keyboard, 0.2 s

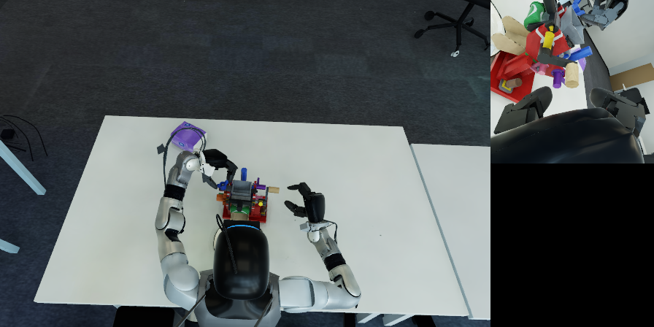R 170 875 471, -80 25 54, 6 -86 50, 45, tips -16 57 131, -17 111 128, -50 43 60. L -50 854 502, 23 87 -43, 87 1 49, 36, tips 8 59 125, 10 104 132, 45 40 55. Camera 1053, 2 83 56, 100 -3 0

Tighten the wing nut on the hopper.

R> x3 L> d1 r1 l1 z12 thumb 0 -1 0
